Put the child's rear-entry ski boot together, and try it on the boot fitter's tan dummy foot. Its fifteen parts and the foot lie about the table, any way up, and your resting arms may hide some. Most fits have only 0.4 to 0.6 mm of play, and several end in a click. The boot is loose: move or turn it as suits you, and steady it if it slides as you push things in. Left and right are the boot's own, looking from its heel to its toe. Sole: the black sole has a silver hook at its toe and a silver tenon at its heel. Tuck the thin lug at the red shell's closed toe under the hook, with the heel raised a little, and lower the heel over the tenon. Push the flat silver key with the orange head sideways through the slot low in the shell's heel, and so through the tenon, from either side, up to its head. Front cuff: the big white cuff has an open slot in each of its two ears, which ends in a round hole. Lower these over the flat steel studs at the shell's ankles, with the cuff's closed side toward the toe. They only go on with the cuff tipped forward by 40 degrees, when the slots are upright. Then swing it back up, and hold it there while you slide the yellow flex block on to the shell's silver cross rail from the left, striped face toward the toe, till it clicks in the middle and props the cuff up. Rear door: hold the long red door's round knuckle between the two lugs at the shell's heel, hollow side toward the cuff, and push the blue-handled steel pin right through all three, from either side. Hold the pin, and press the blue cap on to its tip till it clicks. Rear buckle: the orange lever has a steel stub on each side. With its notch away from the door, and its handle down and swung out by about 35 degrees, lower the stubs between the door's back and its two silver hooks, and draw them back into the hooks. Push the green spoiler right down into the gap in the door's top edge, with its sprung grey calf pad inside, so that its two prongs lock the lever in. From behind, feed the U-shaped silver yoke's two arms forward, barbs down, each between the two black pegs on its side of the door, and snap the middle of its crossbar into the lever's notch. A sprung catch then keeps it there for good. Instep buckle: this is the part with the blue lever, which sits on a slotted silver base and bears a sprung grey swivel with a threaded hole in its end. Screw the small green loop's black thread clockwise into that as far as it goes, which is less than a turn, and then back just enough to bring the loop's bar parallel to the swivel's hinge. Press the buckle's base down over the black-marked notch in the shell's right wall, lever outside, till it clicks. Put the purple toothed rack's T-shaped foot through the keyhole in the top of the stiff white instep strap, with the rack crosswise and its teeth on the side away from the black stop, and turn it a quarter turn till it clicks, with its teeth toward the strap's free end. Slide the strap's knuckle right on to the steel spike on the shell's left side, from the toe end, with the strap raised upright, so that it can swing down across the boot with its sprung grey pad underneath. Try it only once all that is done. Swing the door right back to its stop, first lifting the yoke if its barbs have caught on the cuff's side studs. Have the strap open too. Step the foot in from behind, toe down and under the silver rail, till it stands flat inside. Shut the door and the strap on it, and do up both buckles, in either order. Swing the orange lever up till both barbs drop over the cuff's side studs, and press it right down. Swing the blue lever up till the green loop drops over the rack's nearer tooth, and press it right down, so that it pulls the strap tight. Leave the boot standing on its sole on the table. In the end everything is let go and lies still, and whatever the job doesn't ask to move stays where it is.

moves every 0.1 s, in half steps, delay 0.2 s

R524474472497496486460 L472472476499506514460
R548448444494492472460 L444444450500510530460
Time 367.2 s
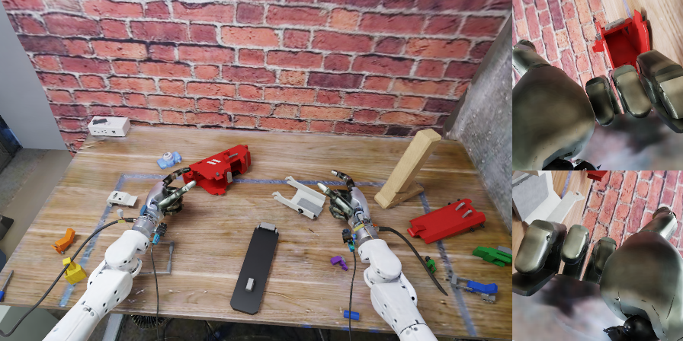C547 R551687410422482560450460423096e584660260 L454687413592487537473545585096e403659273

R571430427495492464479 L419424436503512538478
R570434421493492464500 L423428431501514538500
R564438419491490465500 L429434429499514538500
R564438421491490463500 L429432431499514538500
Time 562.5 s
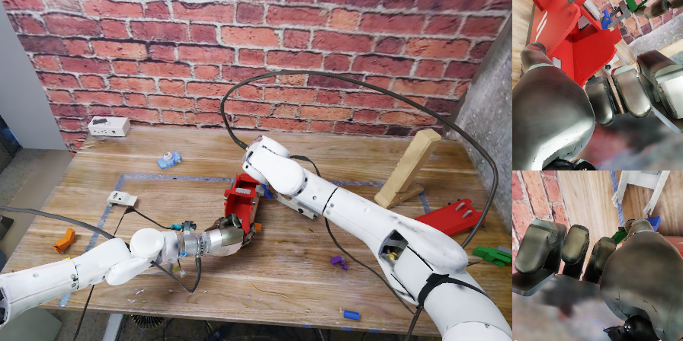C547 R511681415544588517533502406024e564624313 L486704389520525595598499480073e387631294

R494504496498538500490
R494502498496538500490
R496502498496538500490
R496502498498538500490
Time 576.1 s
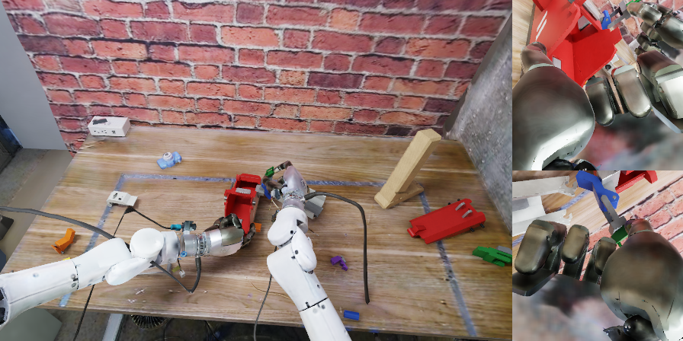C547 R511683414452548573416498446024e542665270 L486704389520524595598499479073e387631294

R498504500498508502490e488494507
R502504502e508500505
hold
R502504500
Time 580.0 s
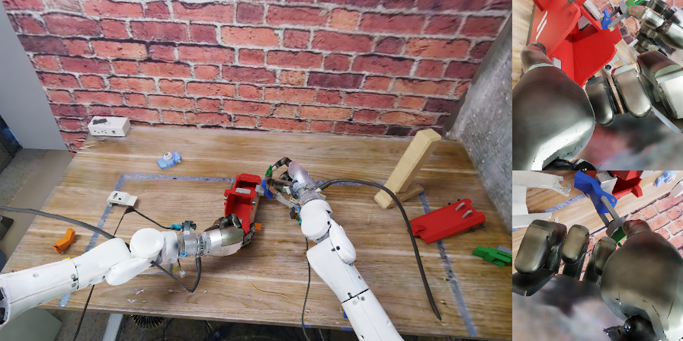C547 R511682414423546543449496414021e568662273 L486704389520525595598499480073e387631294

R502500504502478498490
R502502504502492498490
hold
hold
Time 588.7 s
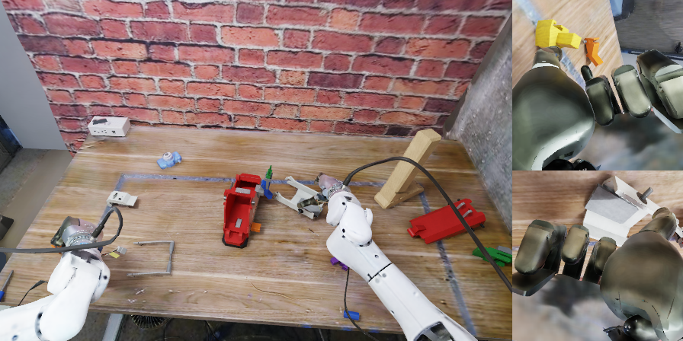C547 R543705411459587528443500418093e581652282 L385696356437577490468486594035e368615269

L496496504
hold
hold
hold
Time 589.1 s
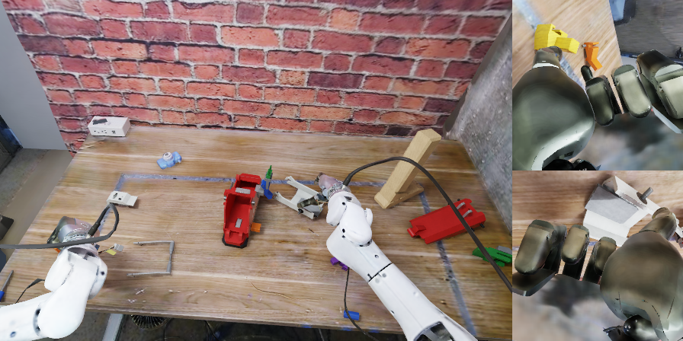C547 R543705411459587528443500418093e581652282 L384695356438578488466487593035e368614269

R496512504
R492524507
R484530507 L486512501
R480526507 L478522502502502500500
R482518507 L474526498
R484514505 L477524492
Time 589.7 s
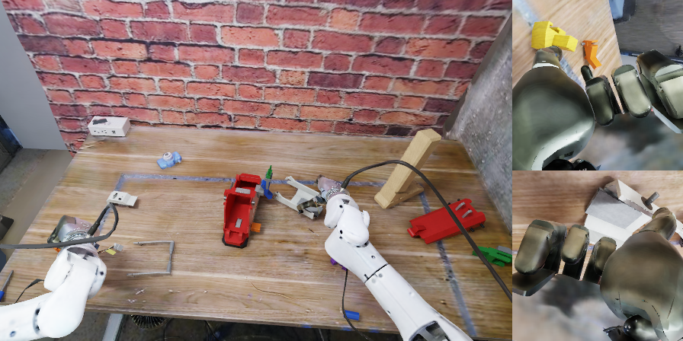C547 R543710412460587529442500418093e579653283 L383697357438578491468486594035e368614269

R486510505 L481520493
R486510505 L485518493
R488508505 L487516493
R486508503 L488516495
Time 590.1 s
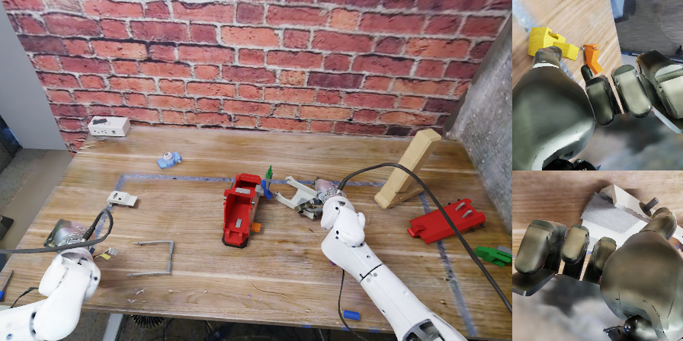C547 R542713413460587529442500418093e577653283 L379700357438578491468486594035e368614268

R488508503 L488516495
R488504503 L490512495500500502486
R490500501 L493510492500500500486
R492498501500500502460 L498508494498500500472
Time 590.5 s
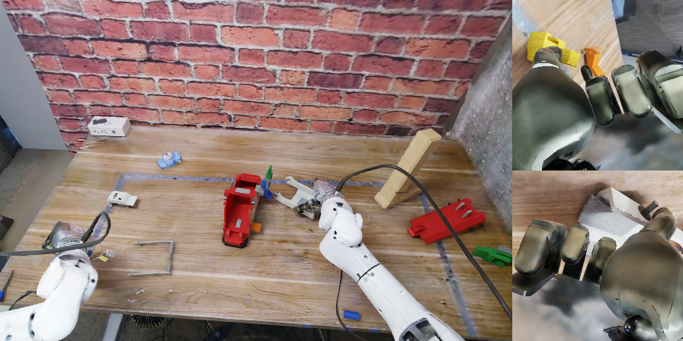C547 R541714413460587529442500418093e576654284 L377702357437577491468485594029e368614268

R492498501500500502460 L498506494498498500479e501508492
R492498501500500502460 L498504496500500500488e501508492
R492498501500500502460 L502504496500500500488
R494498500500500502460 L502506494498500500488
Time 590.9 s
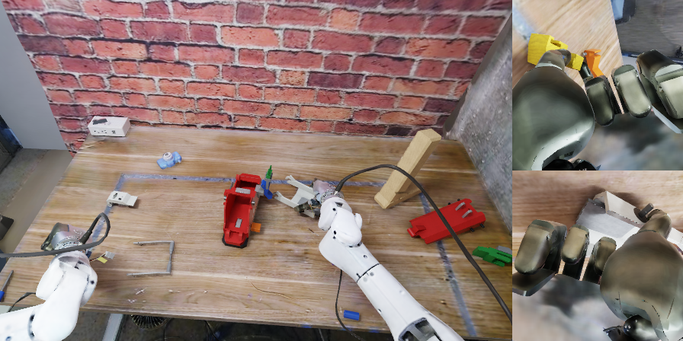C547 R541714413460587529442500418083e576654284 L377703357437577491468485594015e368615267

R496498500 L502504498
L500502498
hold
L500504498
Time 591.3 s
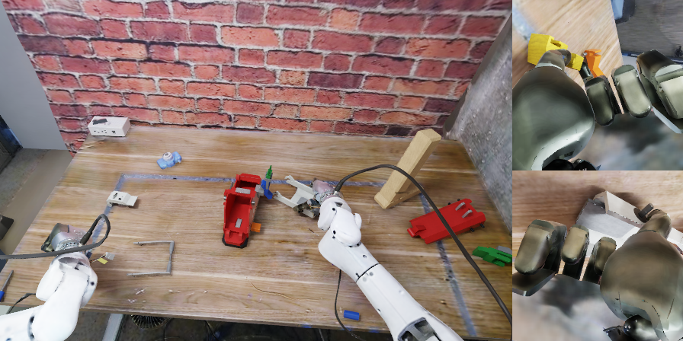C547 R540714413459587529442500419083e576654284 L377703356437577491468485594015e368615266

L500504496
L500502496
L500502496
L500504496
L500504496
L500502496
L500502496
L500504496
L502504496
R506456494500496498490 L512464505499500492490
R511412487502494498490 L523426512501502486490
R525402482506490494490 L534426528505508482490
R534416477505488492490 L544450525502510476490e495480458
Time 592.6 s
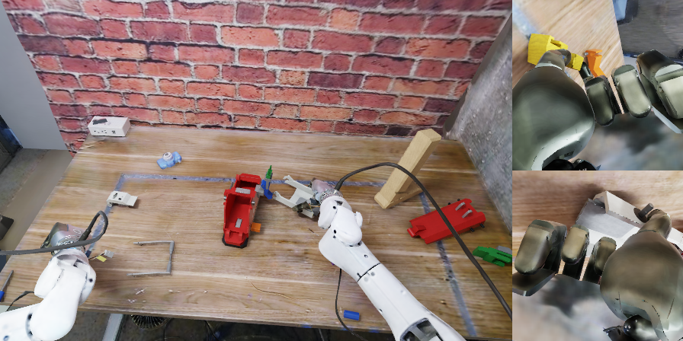C547 R540705411458587527445499417083e581652283 L378697358441580491467486594014e367613264

R540432469505486490490 L554460530504512470490e495492460
R533460480503492492490 L542472523504508478490e497508464
R530464478501492492490 L536478521504506478490
R530454468501488492490 L534488522502504476490
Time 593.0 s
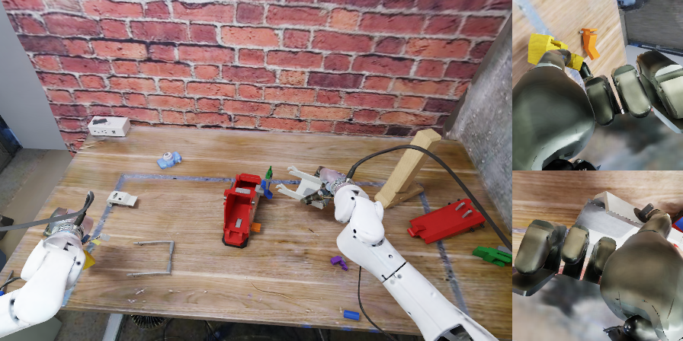C547 R545693406460588526452504413083e591648279 L386691363452588496471489595014e367613259

R538438465505484490490 L536486527502506476490e508552469
R530460478503492492490 L522488520503504486490e510556473
R528464476501492492490 L522486522505502484490
R528454468501486492490 L530484528505504480490
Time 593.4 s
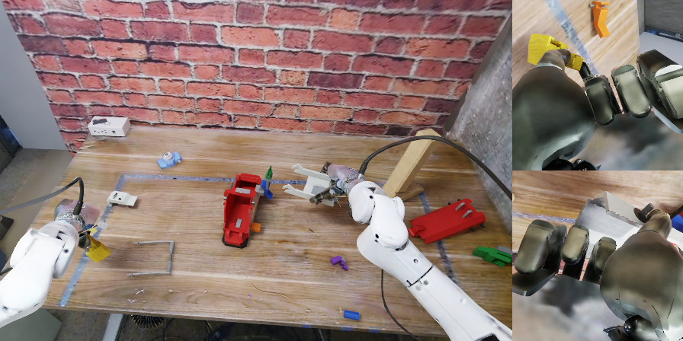C547 R549684402462589525458508409083e598644275 L392690367463593498474491596014e367618254

R538438465505484490490 L537480533504506476490
R533460480503492492490 L520484525503502486490e514538495
R520462478503486490490 L526480530505504482490e516544499
R510452471505474486490 L549482539506506469490
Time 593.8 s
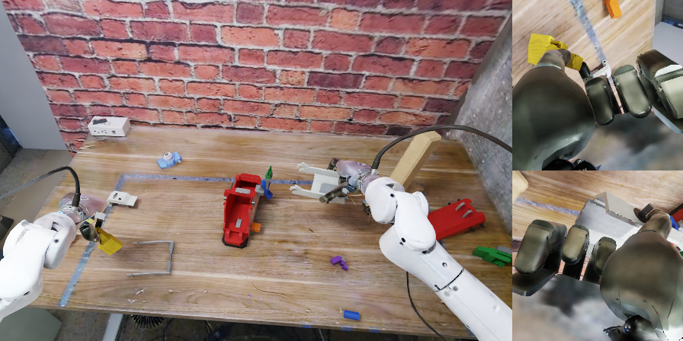C547 R553675396464590524467512406083e606638270 L398687371474597501476493597014e369625253

R515456481505482486490 L535480534504504478490
R504474494505482486490 L533476536504504478490
R478486498505474484490 L547480541506508471490
R486488501505480488490 L534484532505506480490
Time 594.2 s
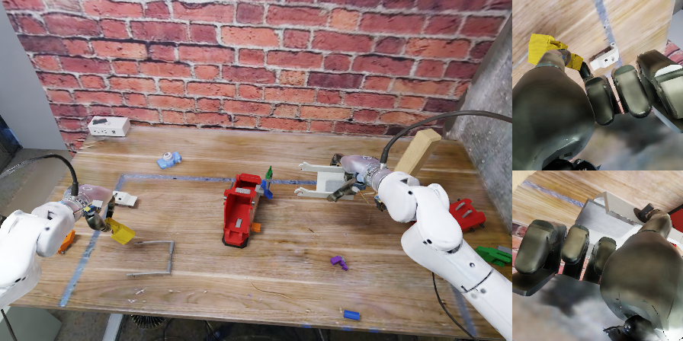C547 R551668392468593521485517403083e610632268 L407684378494600504480495598014e371631254

R486490505505480488490 L535486534504506478490
R476490506507474483490 L549488541504508470490
R482490505505482488490 L534492532504504478490
R482488505503482488490 L535496534504504478490
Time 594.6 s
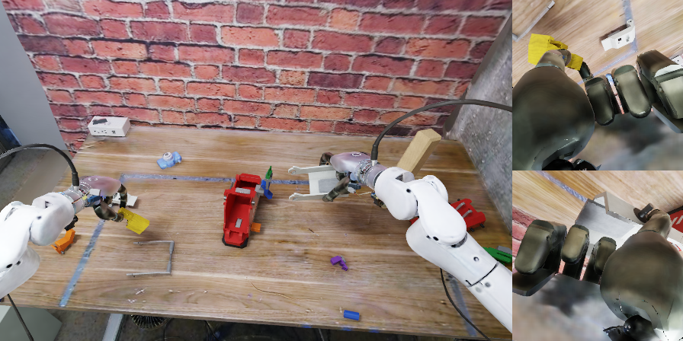C547 R545666392473594520503521402083e611630270 L416682384511599506484496599014e374635258

R474490506505474484490 L551504538504508470490
R480490507505480490490 L536504529502506478490
R478488508505482490490 L534504532502506478490
R471488508507474485490 L549504541506508471490
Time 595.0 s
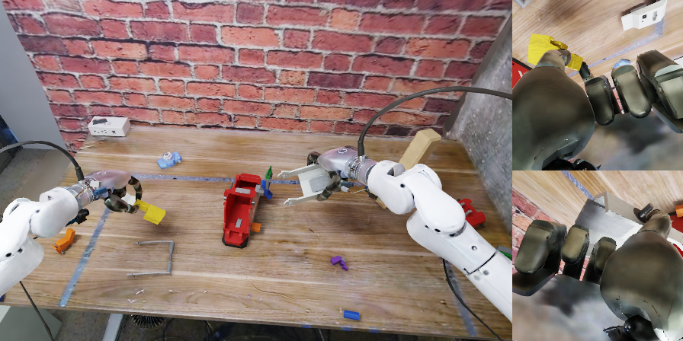C547 R541665392478596519519523405083e611628274 L423683390527596508488496599014e377639262

R474488506505480490490 L536506529503506480490
R479486510505482490490 L538506531502506478490
R471488508507474483490 L549504541504508470490
R474490506505480488490 L538508531502506478490
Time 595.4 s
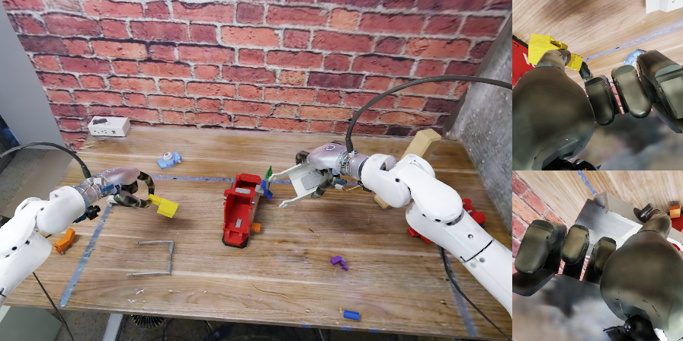C547 R535664393483597519536524410083e609626278 L431684396544590508492495600014e382643268

R475486508505480490490 L539506533502506478490
R471488508505474486490 L551502542506508469490
R478488508505482490490 L540506531502506478490
R477484510505482490490 L541506533502506476490
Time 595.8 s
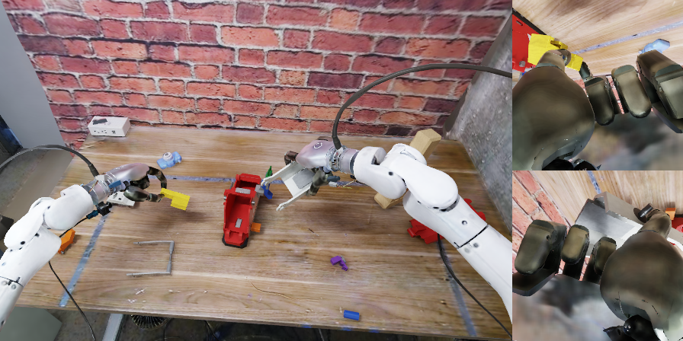C547 R530663393488597520551523417083e607625283 L439685402557582508496493600014e387646274

R471488508507474483490 L551502542504508470490
R474488506505480488490 L540506531502506478490
R473486512505480490490 L543502535502506478490
R467490514507474485490 L549500545506508469490
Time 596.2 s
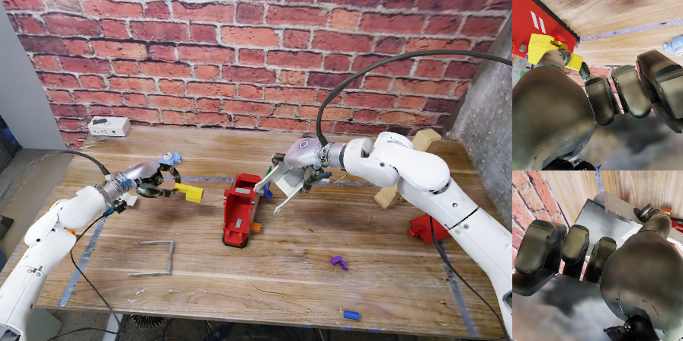C547 R524661394493597522565521427083e604622290 L447687408571570506500492600014e397648287

R471490512505480490490 L541502533502506478490
R464490523505480490490 L520496521499502490490
R454498533507474485490 L503490512
R437498543507468483490 L502496504
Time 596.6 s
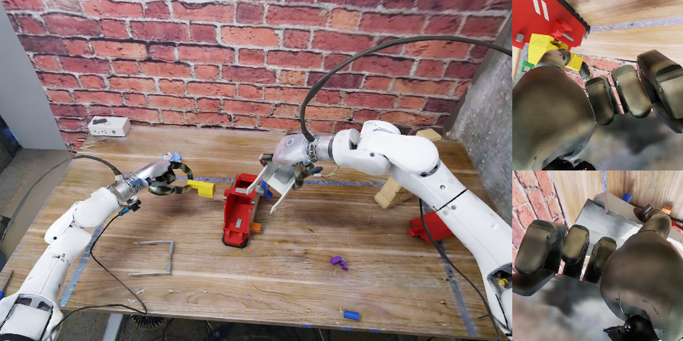C547 R518661397498597525578517439083e597618299 L452688413579562504502490600014e404646297

R433496547507468483490 L504498500
R454494535505480490490 L504498500
R456494533505482490490 L504498500
R460500535505480488490 L504498500
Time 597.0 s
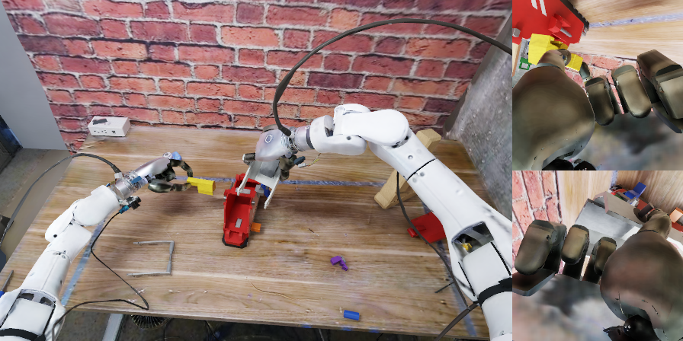C547 R507661403502596529589512456083e585612309 L452688413579562504502490600014e405645298

R456500531503480490490 L504498500
R471492520504488494490 L504498500
R479496520504490494490 L504498500
R483500519504490494490
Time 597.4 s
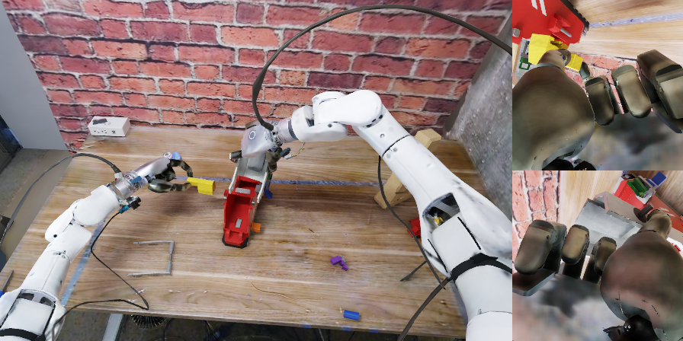C547 R500662408504595531594508466083e576607315 L452688413579561504502490600014e405645298

R481500517502490494490
R483496515502492494490
R487496513502494494490
R489496513502494496490
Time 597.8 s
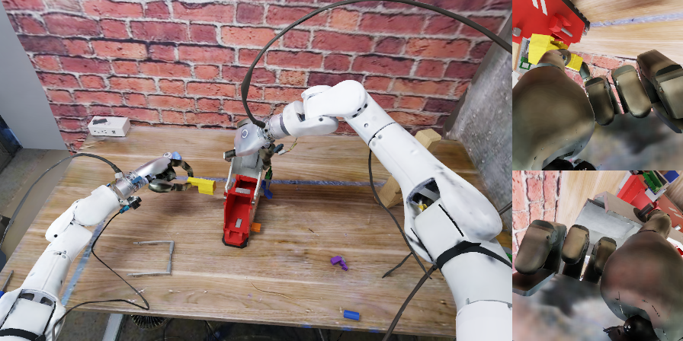C547 R497663411505594533596504473083e568602319 L453687413579561504502490599014e405646298

R491498513502496496490
R491498513502496496490
R491498509502496496490
R496498506
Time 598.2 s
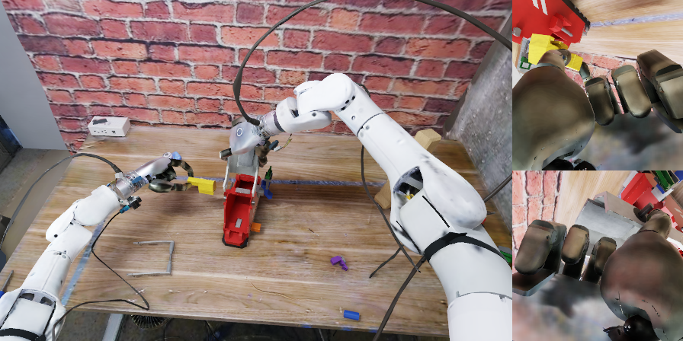C547 R494663413505594534597503477083e563598320 L453687413579561504502490599014e405646298

R502498504
R506498504
R506498504
R506498504
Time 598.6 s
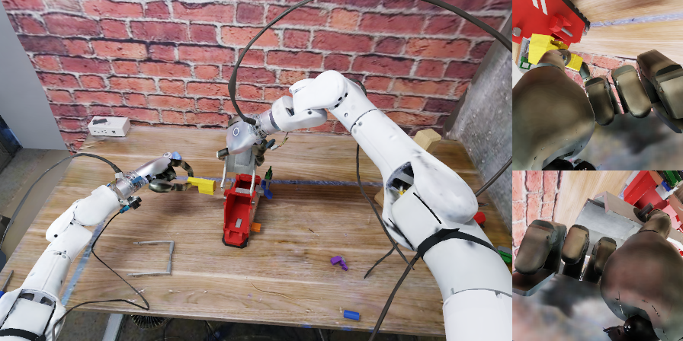C547 R494663413506594534597502477083e561597321 L453687413579561504502490600014e405646298

R506498504
R506498504
R506500504
R504500502
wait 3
R500510502
R500518502
R502522502
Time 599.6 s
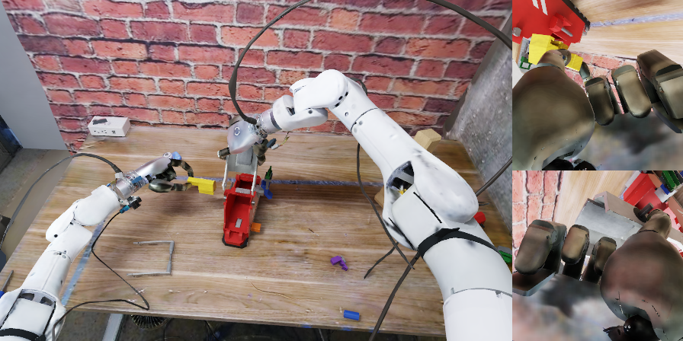C547 R494663413506594534597502477083e561597321 L453687413579561504502490600014e405646298

R500516498
R498516498
R498518500
R498522500
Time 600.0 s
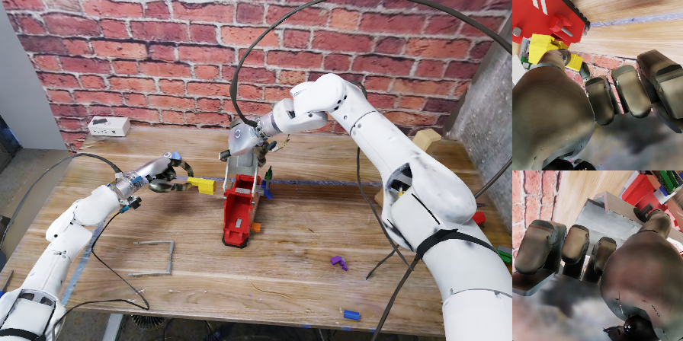C547 R494666414507594534597502477083e561598321 L453687413579561504502490600014e405646298

R498522498
R498516498e506510498
R498510498
R498504498
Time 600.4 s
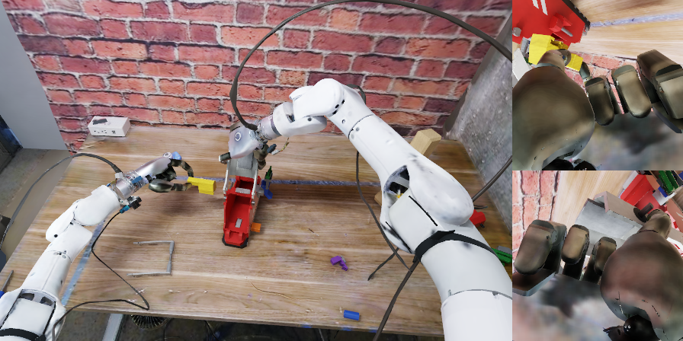C547 R494668414507594534597501477083e560599321 L453687413579561504502490600014e405646298

R498504498
R500504500
hold
hold
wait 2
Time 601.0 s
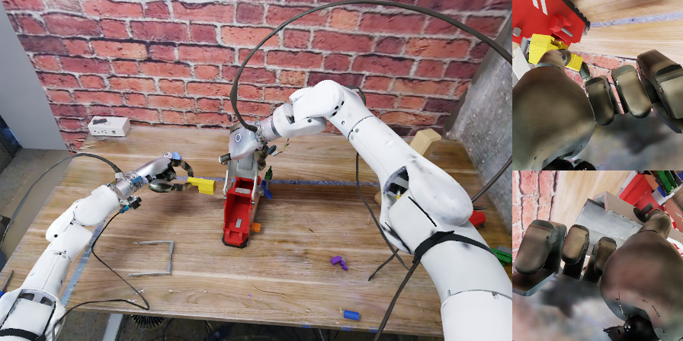C547 R494668414507594534597502477083e561599320 L453687413579561504502490600014e405646298

hold
R498504498502500500490
R498504498
R500504498
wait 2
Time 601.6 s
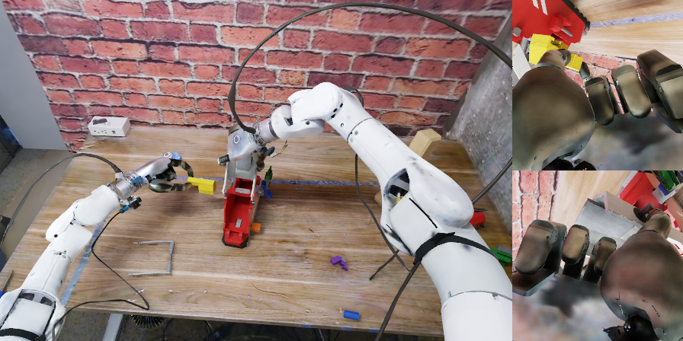C547 R493669413507593535597501478083e561600320 L453687413579561504502490600014e405646298

hold
R504500502
R504500502
R504500502
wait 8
R500512500
R502522500
R502520498
R500522496
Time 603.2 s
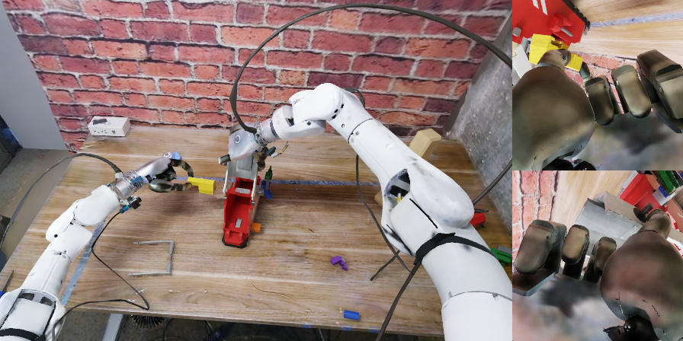C547 R494670414506593535597502477083e561601320 L453687413579561504502490600014e405646298

R500522498
R502524498498500502490
R502516498
R502514500
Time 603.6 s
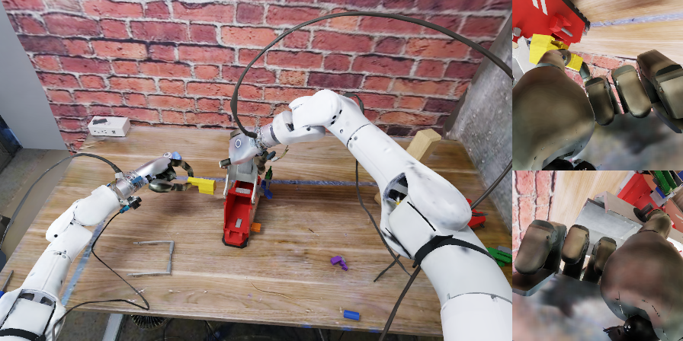C547 R494674414505594535597503477083e561602320 L453687413579561504502490600014e405646298

R500516500
R500520500
R500520498
R500514498
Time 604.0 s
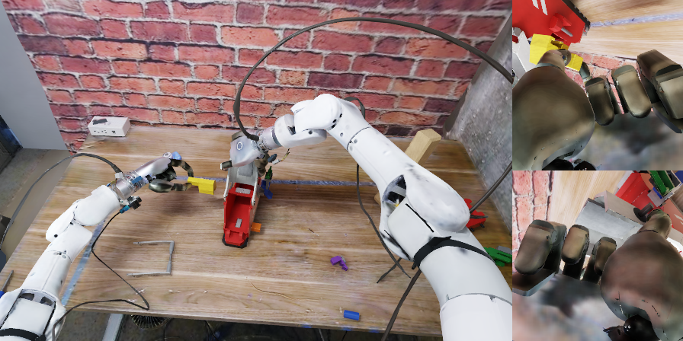C547 R494676414505594535597503477082e561603320 L453687413579561504502490600014e405646298

R500508498
R498506498
R498506498
R500504498
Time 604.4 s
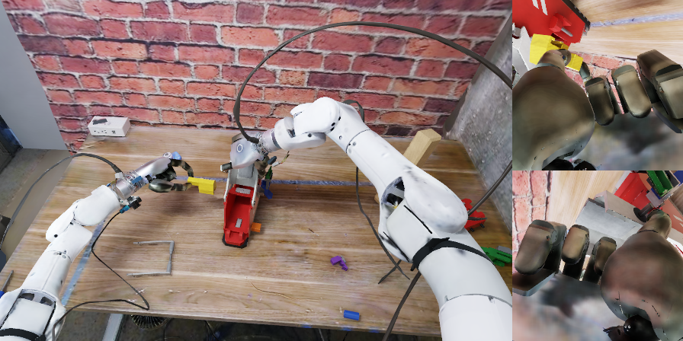C547 R494677414505594535597503477082e561604320 L453687413579561504502490600014e405646298

R500504498
R498504498
R498504498
R500504498
R500504498
R500504498
R498504498
R498504498
R498506498502500496490
R498510496506500496490
R500508496
R502506496
R502506498
R502506498
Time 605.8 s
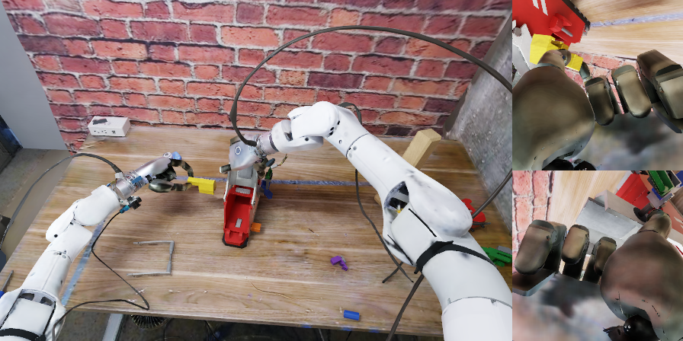C547 R494678414507593537597502477082e563605319 L453687413579561504502490600014e405646298

R500506498
R500506498
R502506498
R502506498
R500506498
R500506498
R500506498
R500504498
R500504496
R499498490510500495490
R497492484522500494490
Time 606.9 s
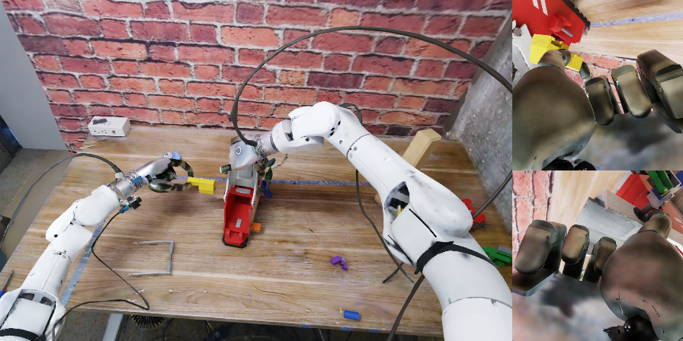C547 R494678414507593537597502477082e565607318 L453687413579561504502490600014e405646298

R498492478528500494490 L504500502
R500492476528500496490 L506502504
R498492476528498494490 L515504509
R498494476528498494490 L519504513
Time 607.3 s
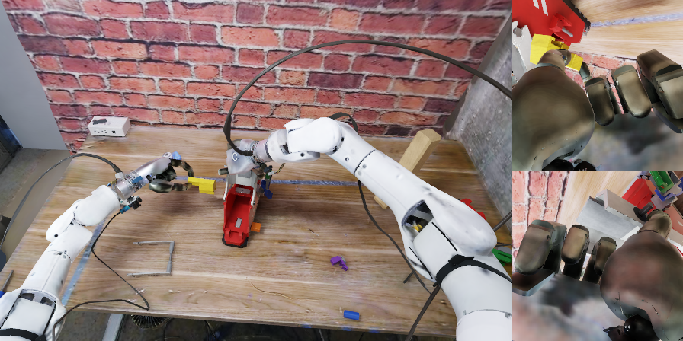C547 R493675411511584553597502477082e575613314 L453688413579561504502490600014e406645298

R498496474528500494490 L523504514502498500490
R500496474526500496490 L523504514
R501500480516500497490 L515506509
R501502482514500497490 L513504507
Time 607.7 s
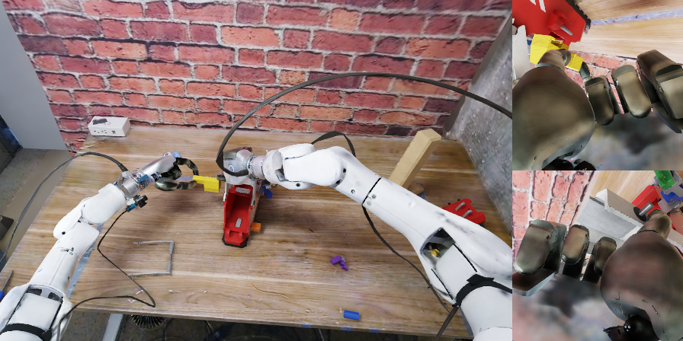C547 R493673407514571569597502478082e584620308 L458689416579561505501490599014e408645301

R499500484516500497490 L511502509
R499502480518500497490 L515502509
R499504486510500497490 L508500505
R499504486510500497490 L506500504
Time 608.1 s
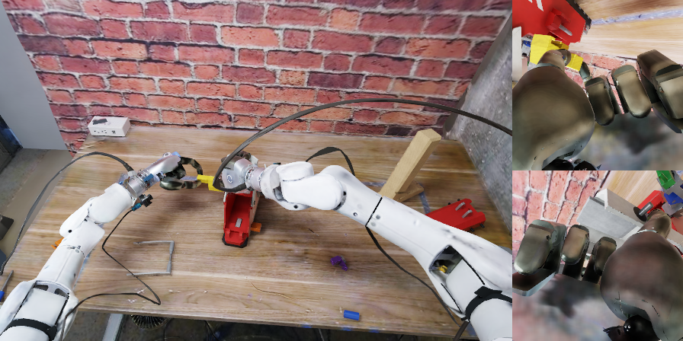C547 R492672405516563576597503478082e586623304 L460689417579561505501490599014e410644302

R499502484514500495490 L504502504
R499504480518500497490 L506502504
R499506486510500497490
R501508492
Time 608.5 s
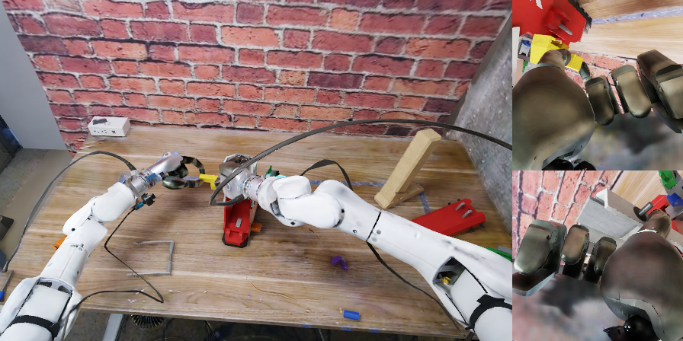C547 R492672403517553583598503478082e588626302 L461689418579561505501490599014e411644303

R502506496
R502506496
R502506496
R502506496
R502506496
R502506496
R500506496
R500506498
R500506498
R500506498
R500506498
R500504498
R500504498
R500504498
R500504498
R500504498
R500504498
R500504498 L510500497498506500490
R500504498 L518502495496510500490
R500504498 L522498498496512500490
